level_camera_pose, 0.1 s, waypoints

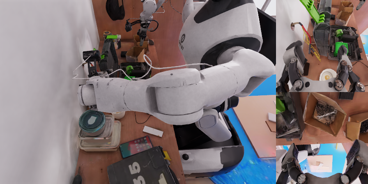R 19 599 992, -21 98 0, -2 0 100, 119. L -172 513 586, -8 35 93, 99 -7 11, 78. Camera 790, 0 76 66, 100 0 0
R505650498479598500498500600119 L457628396492535593599493511078

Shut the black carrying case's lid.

R504649501477597500499500600120 L457629398491535593599493512077
